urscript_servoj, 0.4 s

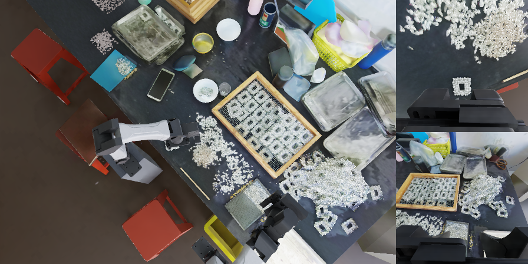R joints 1 72 71 -41 0 -1, 336 -300 215, 74 2 -67, 3 -100 1, 74. L joints -29 92 60 -58 0 3, 198 199 47, 0 0 -100, -53 -85 0, 12. Camera 141 -60 1320, 15 16 -98, 73 -68 0
servoj([0.0165, 1.2612, 1.2311, -0.7116, -0.0069, -0.0177]) # right
rq_move(0) # right
servoj([-0.5070, 1.6051, 1.0432, -1.0078, -0.0057, 0.0511]) # left
rq_move(214) # left

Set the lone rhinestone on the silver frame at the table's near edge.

servoj([-0.5090, 1.5638, 1.1271, -1.1521, -0.0057, 0.0487]) # left
